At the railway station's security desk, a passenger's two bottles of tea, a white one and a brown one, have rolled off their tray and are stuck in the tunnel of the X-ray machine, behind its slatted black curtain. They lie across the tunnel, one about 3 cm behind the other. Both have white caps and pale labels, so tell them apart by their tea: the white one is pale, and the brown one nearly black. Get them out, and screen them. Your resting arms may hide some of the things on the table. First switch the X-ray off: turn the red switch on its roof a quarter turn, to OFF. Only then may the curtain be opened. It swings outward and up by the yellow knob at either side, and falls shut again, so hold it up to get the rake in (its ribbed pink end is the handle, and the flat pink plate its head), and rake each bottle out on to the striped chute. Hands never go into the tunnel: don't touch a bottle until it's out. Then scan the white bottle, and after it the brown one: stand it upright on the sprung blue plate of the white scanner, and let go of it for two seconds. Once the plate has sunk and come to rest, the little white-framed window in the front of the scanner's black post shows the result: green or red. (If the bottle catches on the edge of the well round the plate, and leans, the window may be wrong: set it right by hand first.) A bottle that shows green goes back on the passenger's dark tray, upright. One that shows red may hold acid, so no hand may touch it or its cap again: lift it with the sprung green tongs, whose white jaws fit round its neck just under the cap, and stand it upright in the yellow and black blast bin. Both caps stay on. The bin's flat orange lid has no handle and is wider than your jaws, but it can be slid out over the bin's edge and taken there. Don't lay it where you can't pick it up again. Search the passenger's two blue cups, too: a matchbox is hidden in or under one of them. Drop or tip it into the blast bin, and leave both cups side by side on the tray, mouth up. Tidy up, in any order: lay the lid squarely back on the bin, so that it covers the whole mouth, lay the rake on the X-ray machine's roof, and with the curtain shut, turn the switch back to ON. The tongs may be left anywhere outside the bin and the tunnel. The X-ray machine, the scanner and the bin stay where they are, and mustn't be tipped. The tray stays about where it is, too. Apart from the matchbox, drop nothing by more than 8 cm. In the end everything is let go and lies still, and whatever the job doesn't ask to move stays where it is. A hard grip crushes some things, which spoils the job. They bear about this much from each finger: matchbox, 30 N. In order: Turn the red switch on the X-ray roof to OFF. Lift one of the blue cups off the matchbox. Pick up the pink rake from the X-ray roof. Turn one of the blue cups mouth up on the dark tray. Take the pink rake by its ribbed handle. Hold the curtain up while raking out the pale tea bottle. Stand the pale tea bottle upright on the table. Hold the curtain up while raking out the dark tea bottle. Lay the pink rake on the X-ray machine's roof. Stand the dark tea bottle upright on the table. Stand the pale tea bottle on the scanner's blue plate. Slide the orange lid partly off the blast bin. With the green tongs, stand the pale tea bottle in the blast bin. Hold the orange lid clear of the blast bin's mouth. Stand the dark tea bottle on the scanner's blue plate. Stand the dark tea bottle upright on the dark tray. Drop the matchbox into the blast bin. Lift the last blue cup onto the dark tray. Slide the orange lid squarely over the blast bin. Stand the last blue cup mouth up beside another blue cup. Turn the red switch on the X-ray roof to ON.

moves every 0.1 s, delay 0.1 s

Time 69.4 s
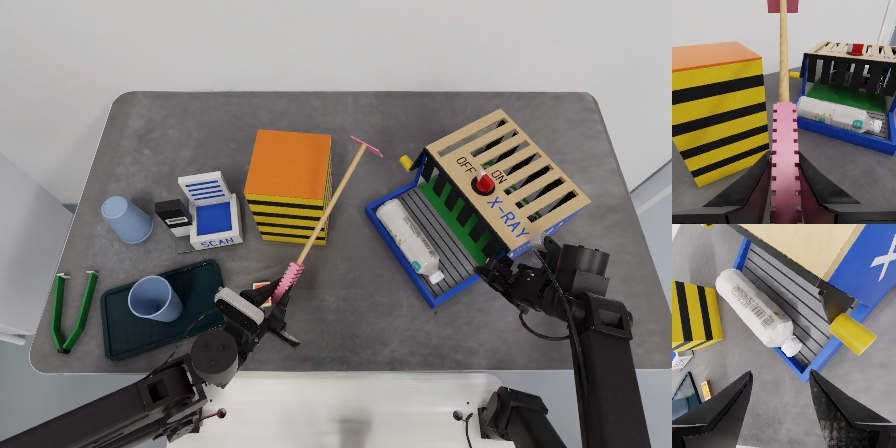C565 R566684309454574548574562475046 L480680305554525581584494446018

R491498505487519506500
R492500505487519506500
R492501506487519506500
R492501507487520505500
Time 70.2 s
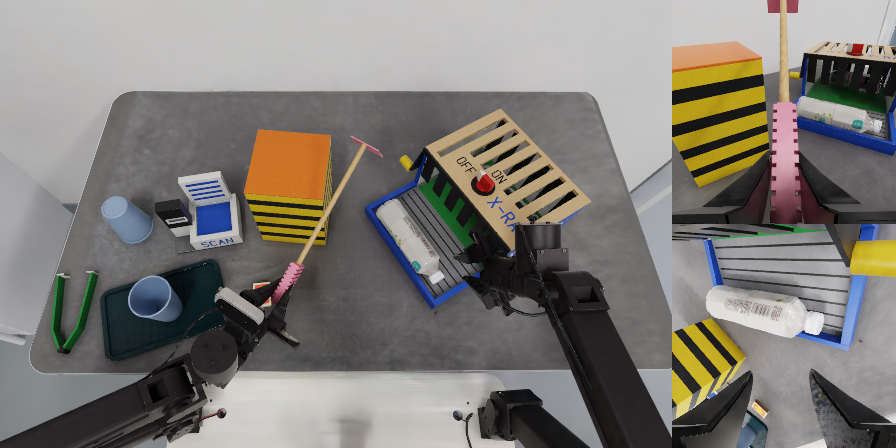C565 R554681314458581540540557428046 L480680305553525581584494446018

R495505511488520504507
R496505511488520503507
R496505512488520503500
R496506513488520503506
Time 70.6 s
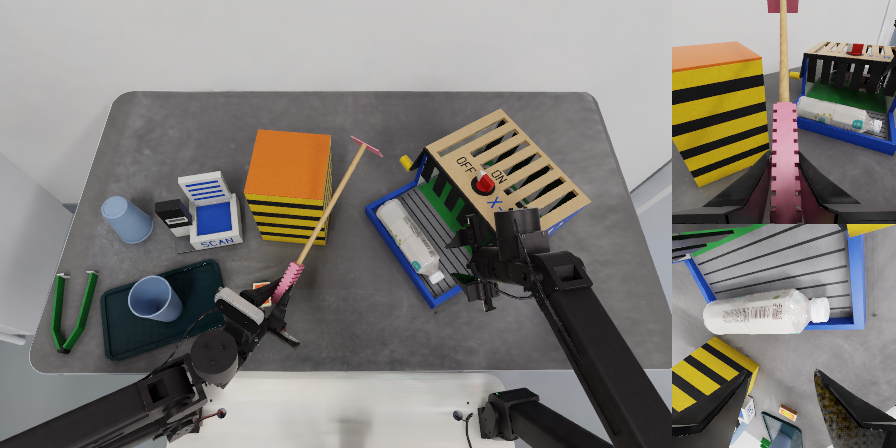C565 R550682319460584537518546413054 L480680305553525581584494446018

R496507513488520503500
R497508513488521502505
R498508513488521502500
R498509513489521501505
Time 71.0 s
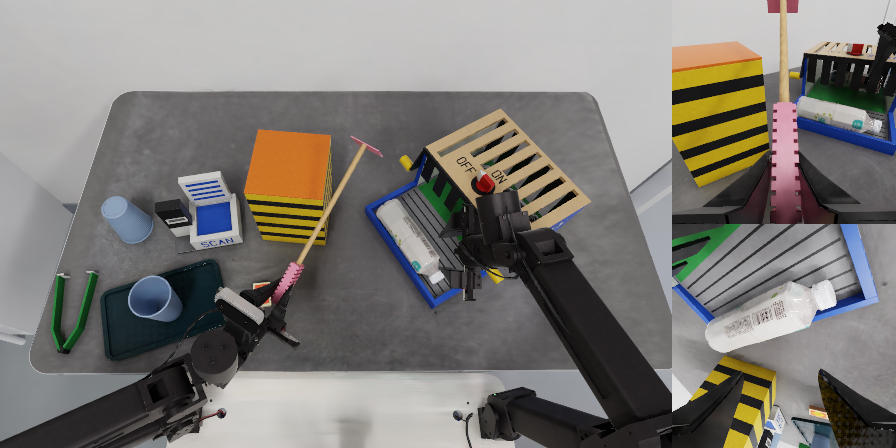C565 R547684325463587532495533406060 L480680305553525581584494446018

R498509513489521500500
R498509513490522500506
R498509513490522500500
R498509513490522499506
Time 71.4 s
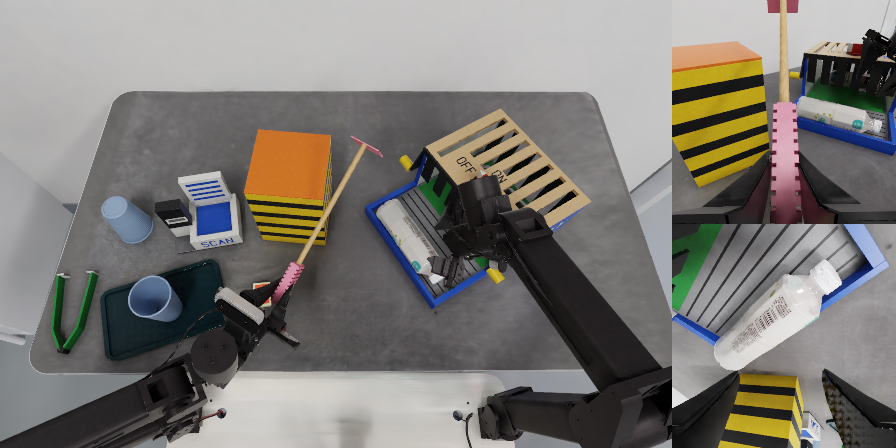C565 R545686332467590530470520407066 L480680305554525581584494446018

R498510513491522499500
R498510513491523498505
R498509513491523498500
R498509512492523498505
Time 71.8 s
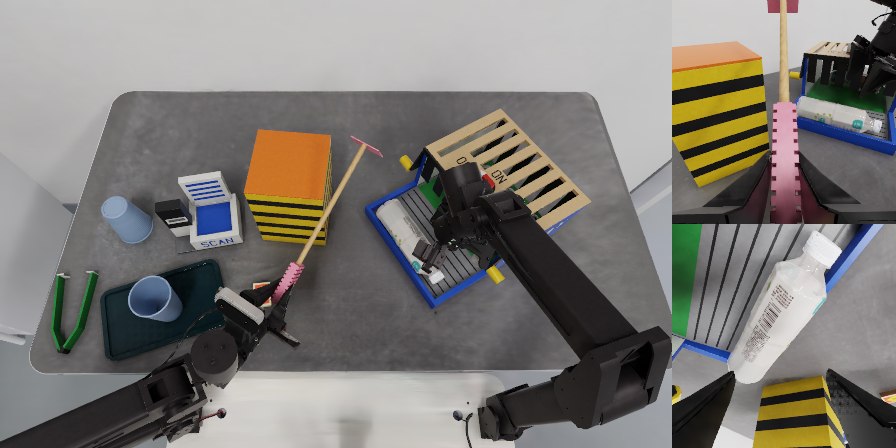C565 R543688337472592528450511414071 L480680305554525581584494446018

R499510511492522498500
R502508506494515498500
R502507505495514497500
R502507505495513497500
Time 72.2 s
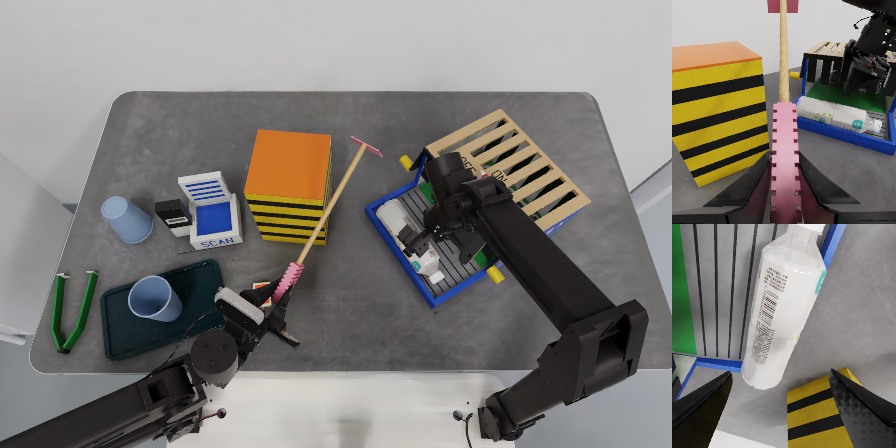C565 R541690342478594526430503429076 L480680305554525581584494446018

R501508506496513497500
R503508504496510497500
R502507503497510497506
R502507504497511497506
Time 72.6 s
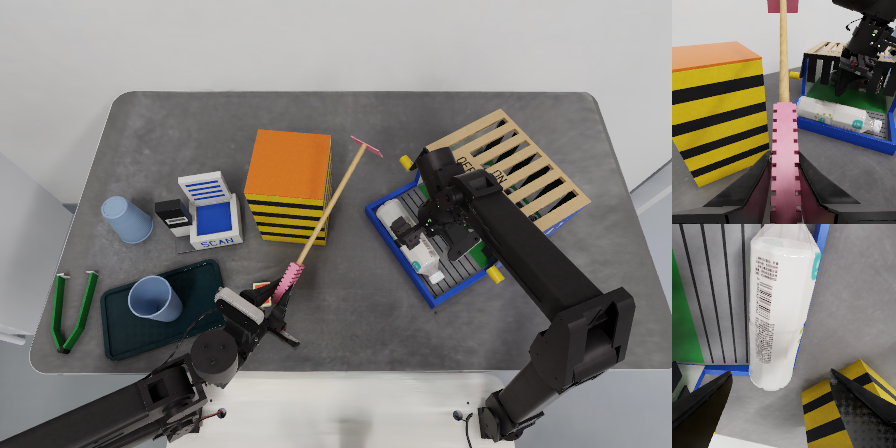C565 R540691345481595526421501439077 L480680305554525581584494446018

R501507504496511497500
R503506503496509497500
R504506500497506497500
R505505498498503497500
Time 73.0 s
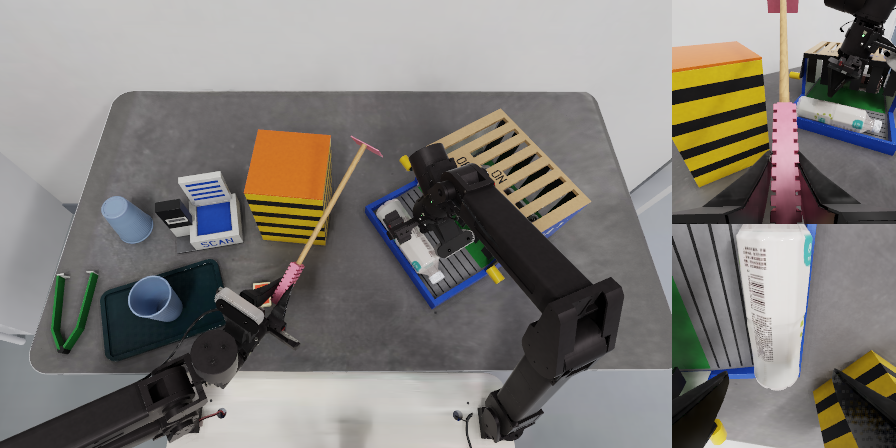C565 R540692347484595526415500448081 L480680305554525581584494446018

R505505498498501497500
R505505498498501497500
R505505498499501497500
R504504499
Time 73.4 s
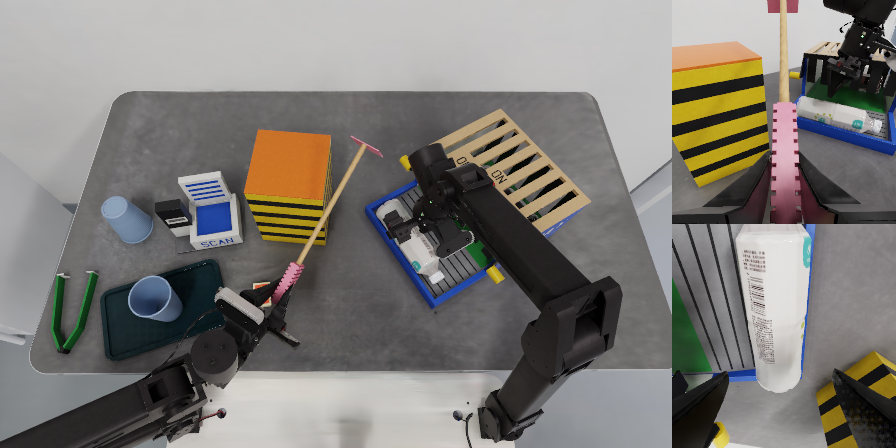C565 R540692347485596525414500449081 L480680305554525581584494446018

R502502499
hold
hold
hold
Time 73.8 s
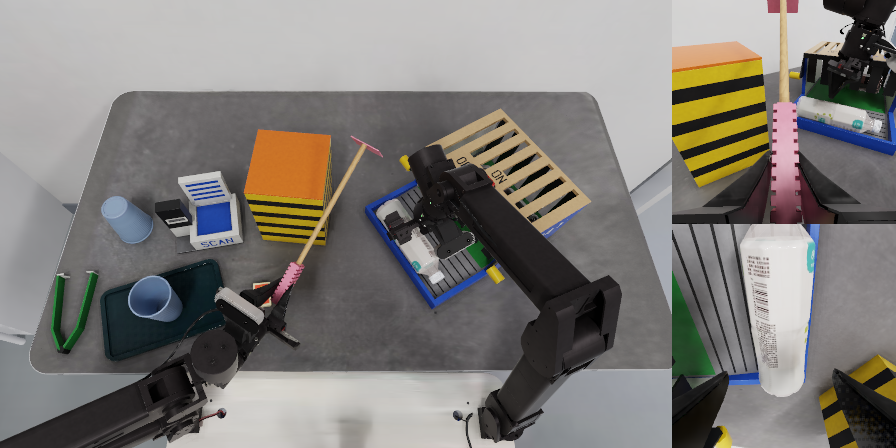C565 R541693347487596525414501449081 L480680305553525581584494446018

R500509500
R499517501
R499524503
R498528504
R498527504
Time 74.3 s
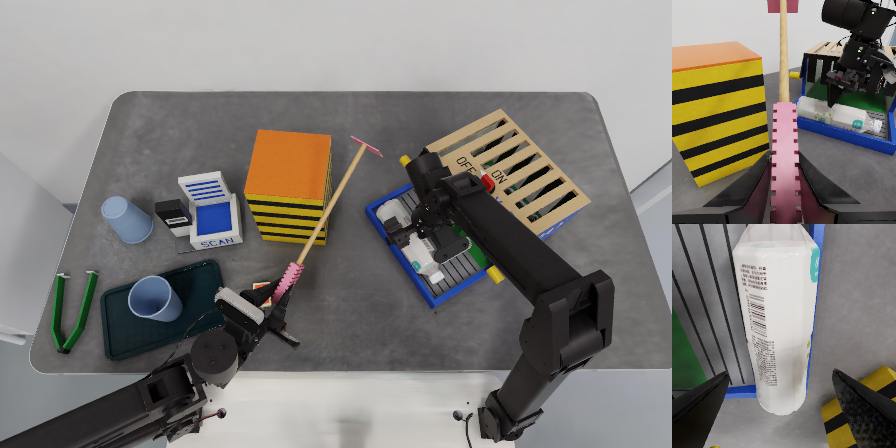C565 R541699346487596524414501449081 L480680305553525581584494446018

R498524504
R498519504501499501500
R499516504
R499512503
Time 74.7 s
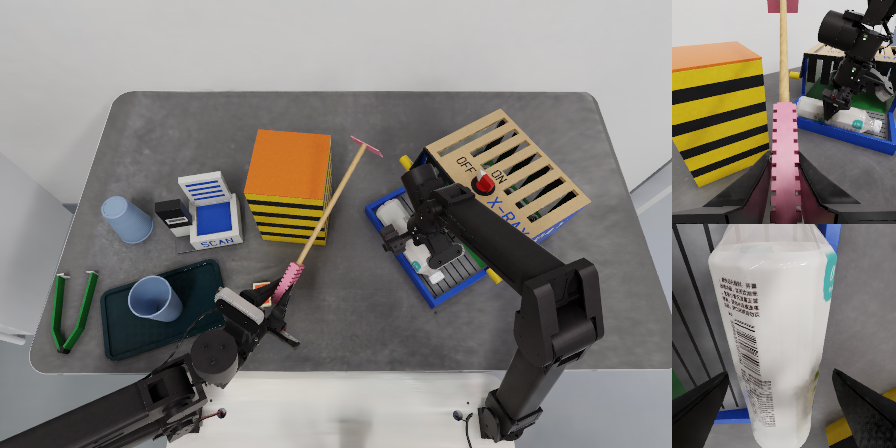C565 R540709347487596524414501449081 L480680305553525581584494446018

R500510502
R500505501500499500460
R500502501500499500460
R500501501500499500460
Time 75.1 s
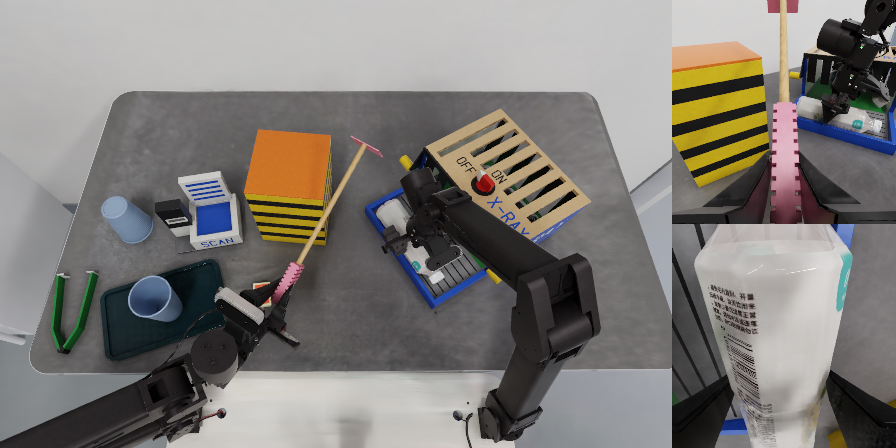C565 R540712347487596524414501449064 L480680305554525581584494446018

R500501501500499500460
R500501501500499500460
R500500501500499500460
R499491501
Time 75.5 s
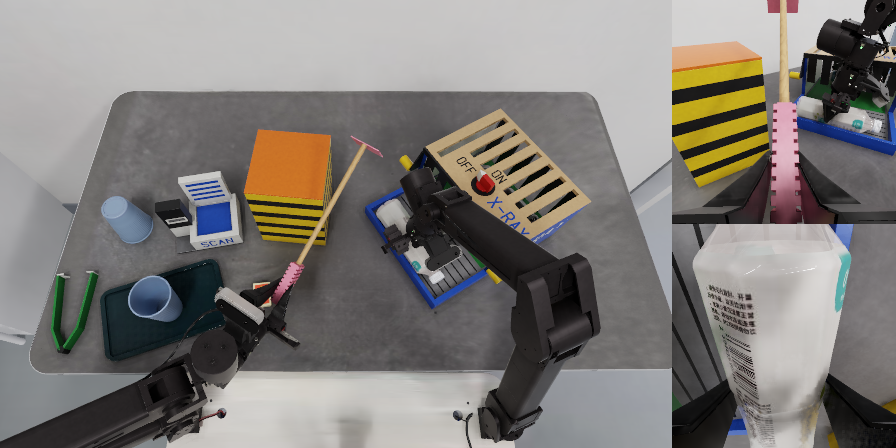C565 R540712347487596524414501449059 L480680305554525581584494446018

R499483500
R498468499
R496456500
R496454501503500501490
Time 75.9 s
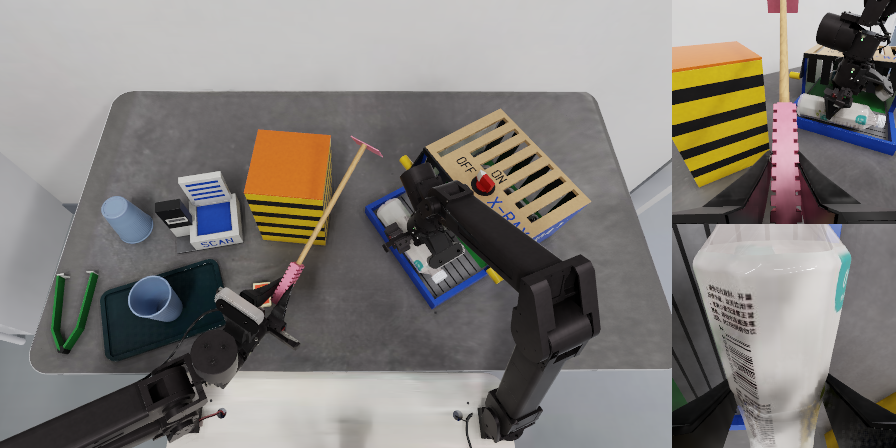C565 R540707347488597521414501448059 L480680305554525581584494446018

R497461500
R499477498
R499487499
R500492500
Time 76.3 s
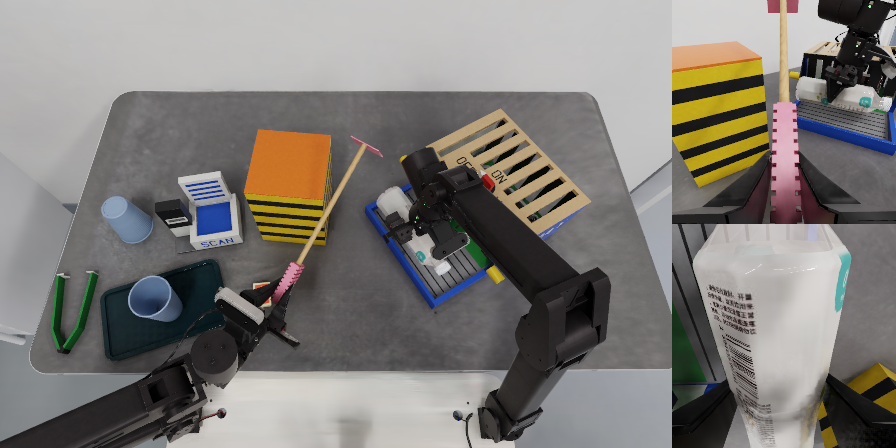C565 R539697346488597522415501448059 L480680305554525581584494446018

R499492502502501501490
R499492503503501502490
R499492503503501502490
R499494503
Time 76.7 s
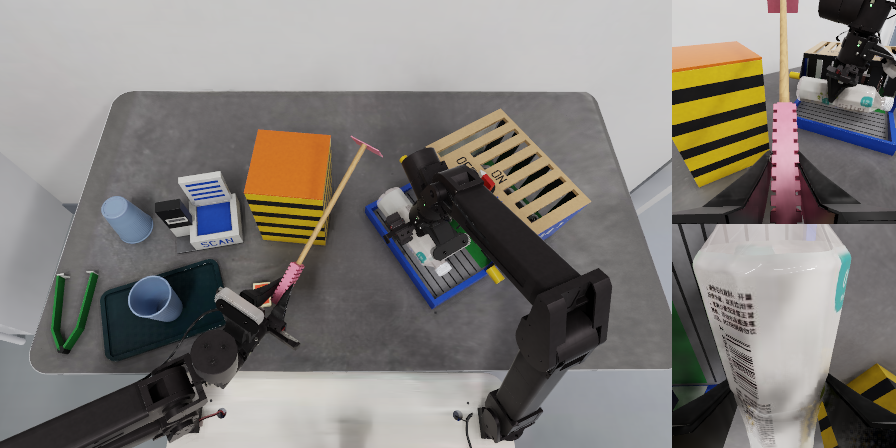C565 R539696346488597522415501448059 L480680305554525581584494446018

R499497502
R500498501
hold
hold
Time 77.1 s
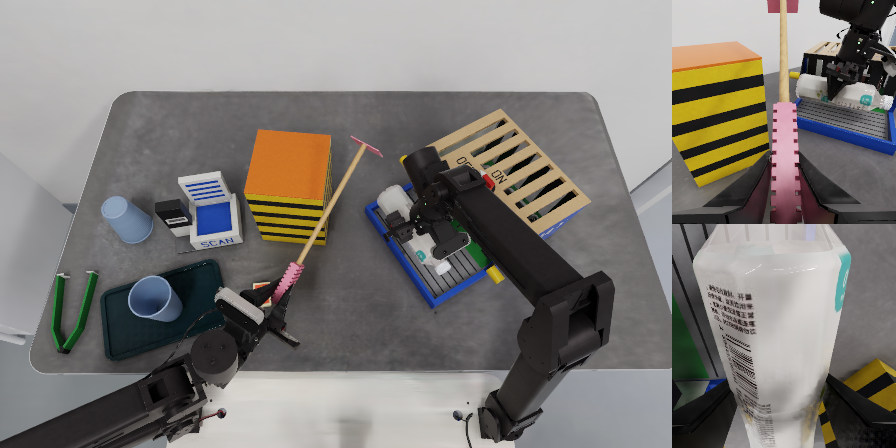C565 R539695347487596524414501449059 L480680305554525581584494446018

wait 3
R500498497501494500490
R500495494502488501490
R500493490503482502490
R499493488504478502490
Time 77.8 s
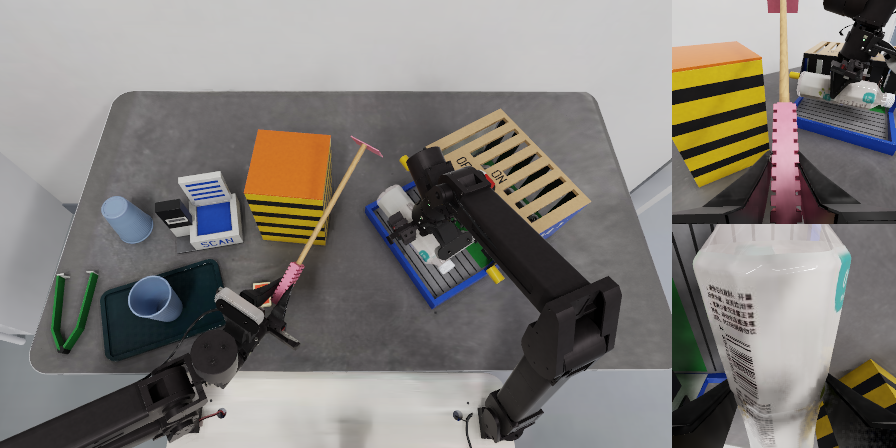C565 R539693346484596525419502442059 L480680305553525581584494446018

R499493488505477502490
R498492489506476502490
R498492489506476502490
R498492489507476502490
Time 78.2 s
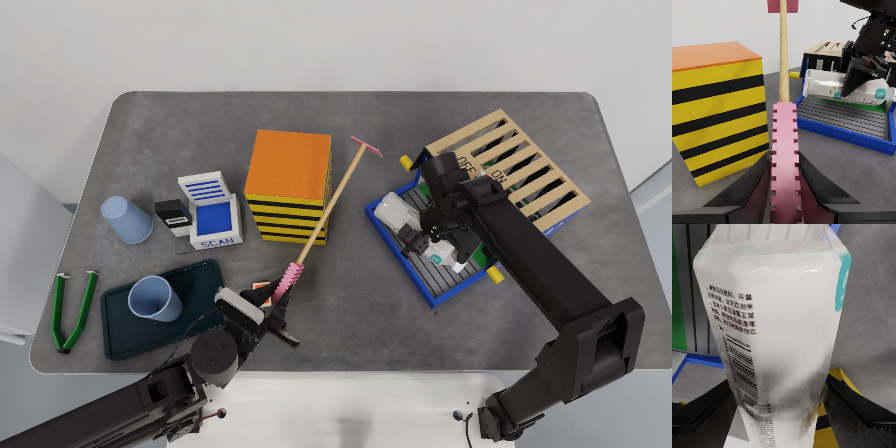C565 R539690342476594525434503425059 L480680305554525581584494446018

R498493489507477502490
R498492489508477502490
R498492489509477502490
R498492489511477502490
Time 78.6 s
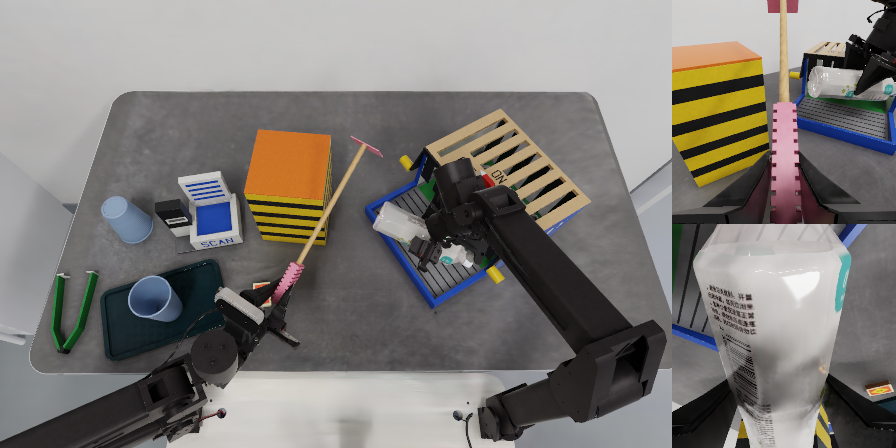C565 R538686336466591525459510409059 L480680305554525581584494446018

R497492490512478502490
R496492491512478502490
R495492491512478502490
R495492491513479502490
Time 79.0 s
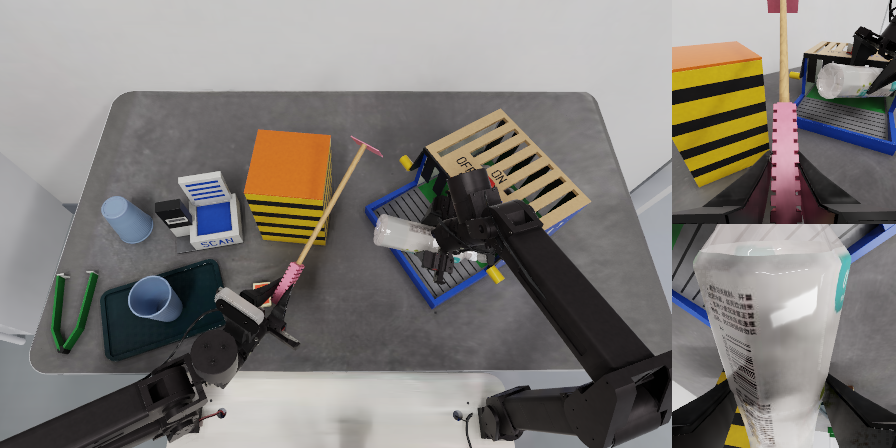C565 R538683331458587527483521404059 L480680305554525581584494446018

R495492491513479502490
R495492492513479502490
R494493492514478502490
R494494491514478503490
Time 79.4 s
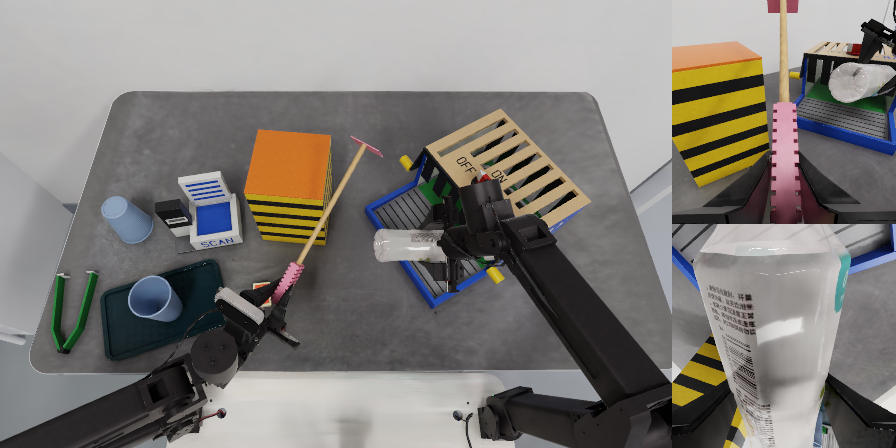C565 R537681326450582527505534406059 L480680305554525581584494446018

R493493491515479503490
R492493492515479503490
R493494496511485502490
R493495497510487502490
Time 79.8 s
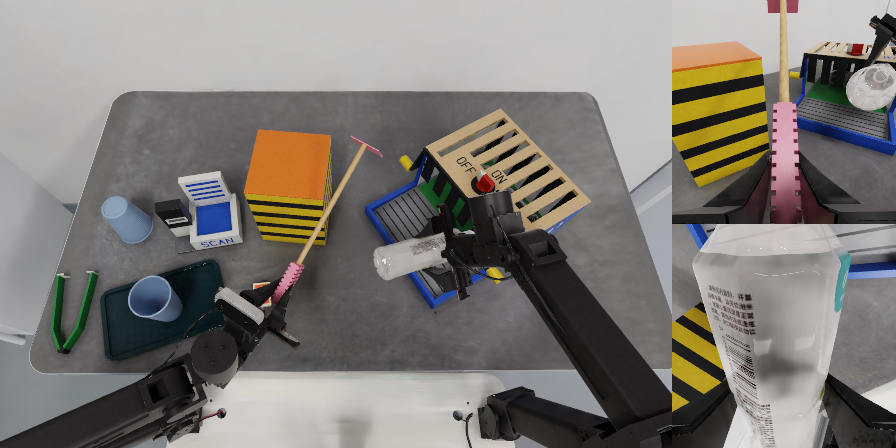C565 R536679321443578527523546414059 L480680305554525581584494446018

R494495496511487502490
R493494496511486503490
R493494496511485503490
R492494496511485503490
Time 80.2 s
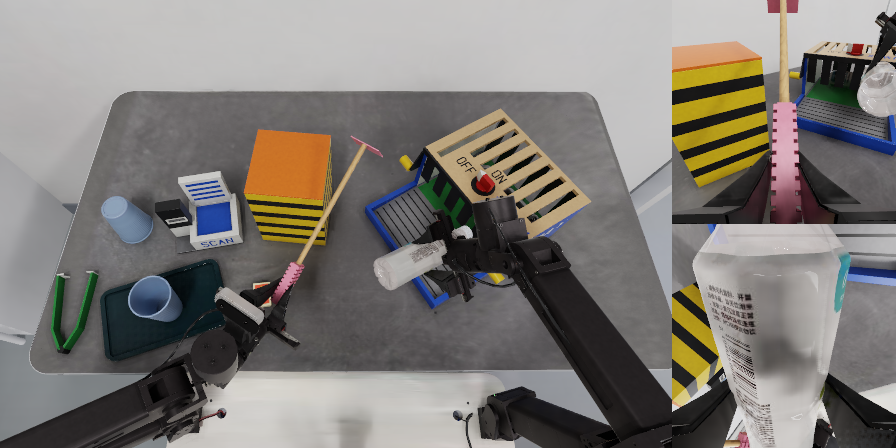C565 R535679318439575525536555424059 L480680305554525581584494446018

R492494495511485503490
R493495498509490504490
R494495500506494503490
R495495502504497503490
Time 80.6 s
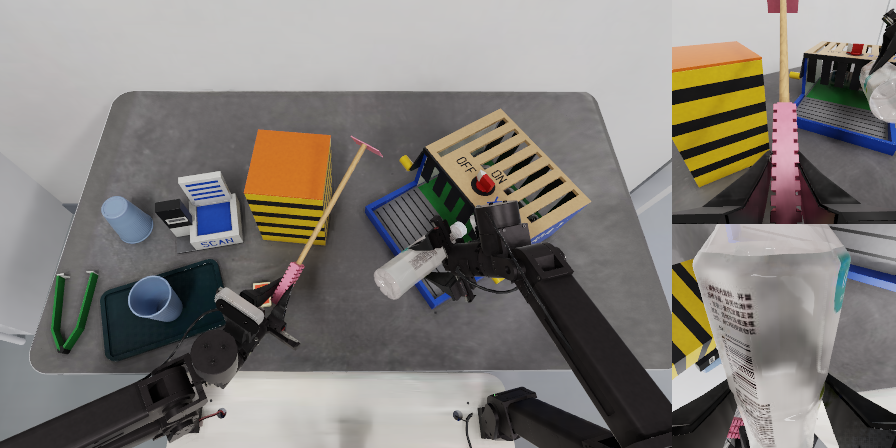C565 R535679315436573524544561434059 L480680305554525581584494446018

R495495502503497503490
R495495502503497503490
R495495502503497503490
R496496502502498502490
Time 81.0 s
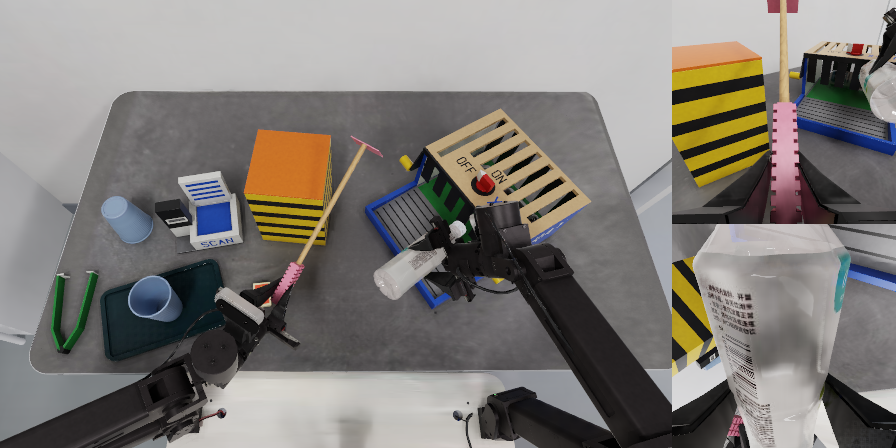C565 R534678315434572524544562435059 L480680305554525581584494446018

R498498501
hold
hold
hold
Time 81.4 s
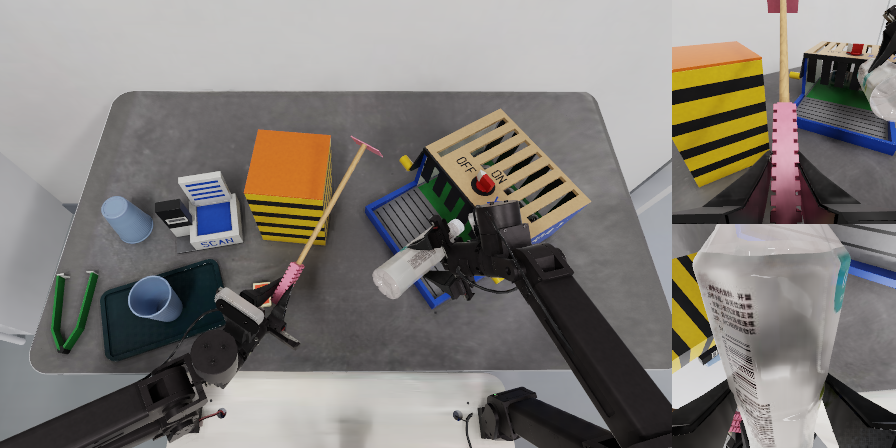C565 R534677315433570524544564437059 L480680305554525581584494446018

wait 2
R498499497505493501490
R496499492510487501490
R495500489513483501490
R494500488514482501490
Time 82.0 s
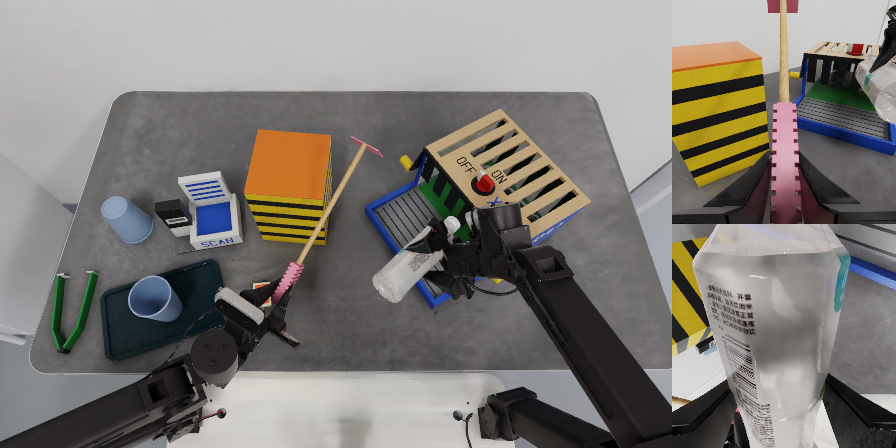C565 R533677314430568523549568446059 L480680305554525581584494446018

R494500488515482501490
R494500488515482502490
R493501488515482502490
R493501488515482502490
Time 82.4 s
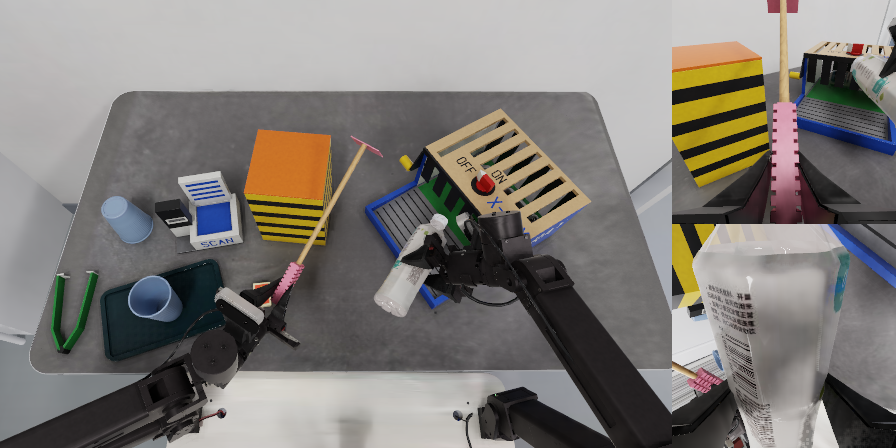C565 R531678309425563518557576471059 L480680305554525581584494446018

R492501488516483502490
R491501487516482502490
R491502487516482503490
R491502487515482503490
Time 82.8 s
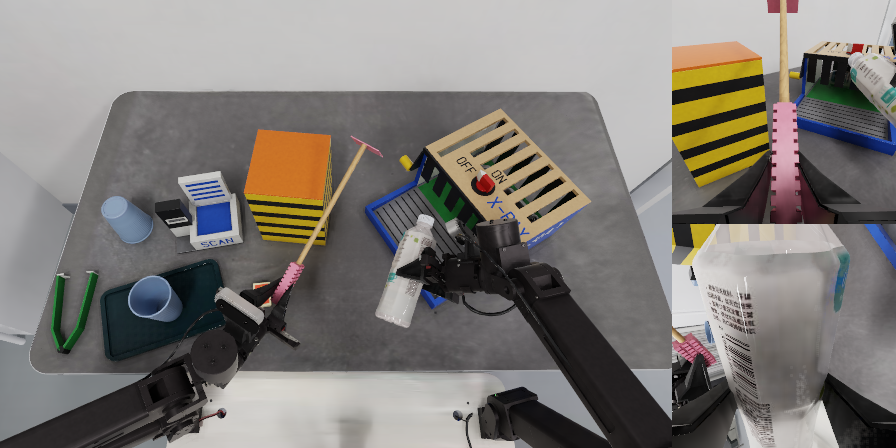C565 R530680304421559514560580498059 L480680305554525581584494446018

R490502487516482503490
R489502487516482504490
R489503487517483505490
R490503486517484505490
